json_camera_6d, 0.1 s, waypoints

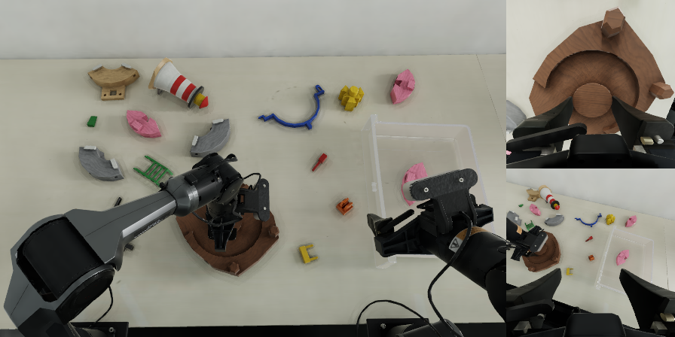R 231 66 576, -17 -21 96, 96 -26 11, 98. L -58 109 803, -2 43 90, -4 90 -43, 63. Camera 834, 0 -42 -91
{"right": {"position": [0.231, 0.066, 0.576], "rotation": [-0.226, -0.942, -0.248, 0.959, -0.260, 0.114], "gripper": 0.098}, "left": {"position": [-0.058, 0.109, 0.803], "rotation": [0.999, 0.044, 0.003, -0.039, 0.903, -0.428], "gripper": 0.063}}

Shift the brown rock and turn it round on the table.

{"right": {"position": [0.232, 0.067, 0.576], "rotation": [-0.226, -0.942, -0.248, 0.959, -0.260, 0.112], "gripper": 0.098}, "left": {"position": [-0.048, 0.105, 0.794], "rotation": [0.965, 0.242, -0.100, -0.261, 0.877, -0.403], "gripper": 0.051}}
